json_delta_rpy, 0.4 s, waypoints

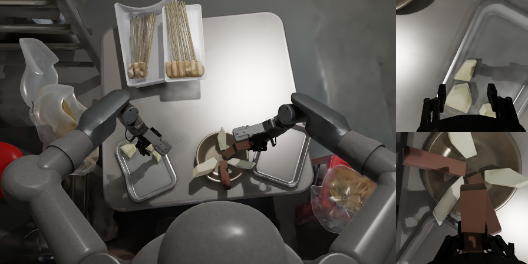R 413 -135 137, -11 40 -91, 96 27 0, 20. L 417 209 107, -18 -23 -96, -77 64 -1, 55. Camera 78 29 1347, 30 1 -95, 0 -100 -1

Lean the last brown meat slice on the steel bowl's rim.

{"right": {"position": {"x": 9.5, "y": 96.9, "z": -10.5}, "rotation": {"roll": 7.6, "pitch": 2.1, "yaw": -25.4}, "grip": 0.19}, "left": {"position": {"x": 22.1, "y": 110.6, "z": -33.3}, "rotation": {"roll": 7.3, "pitch": -5.4, "yaw": -4.7}, "grip": 0.80}}
